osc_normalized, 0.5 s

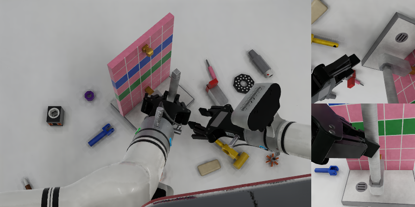R 338 -81 65, 48 57 -67, 68 -72 -13, 35. L 359 -16 157, 65 -31 -69, 45 89 2, 15. Camera 100 55 831, 35 -6 -93, -16 -99 0

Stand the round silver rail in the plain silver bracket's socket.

[0.000, 0.000, 0.000, 0.000, 0.000, 0.000, -0.14, 0.000, 0.001, -0.025, 0.000, 0.000, 0.000, 1.00]
